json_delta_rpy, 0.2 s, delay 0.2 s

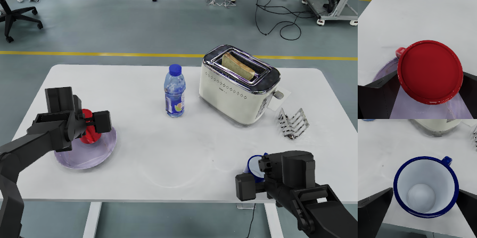R 253 -209 76, 70 11 -71, 16 -99 1, 85. L 408 317 94, 68 14 -72, 20 -98 0, 64. Camera -25 28 669, 62 -1 -78, 0 -100 2

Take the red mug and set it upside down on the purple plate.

{"right": {"position": {"x": -0.2, "y": 0.0, "z": -0.4}, "rotation": {"roll": 0.0, "pitch": 0.2, "yaw": -0.3}, "grip": 0.83}, "left": {"position": {"x": -1.5, "y": 0.2, "z": -3.6}, "rotation": {"roll": -0.4, "pitch": 0.1, "yaw": -0.1}, "grip": 1.00}}
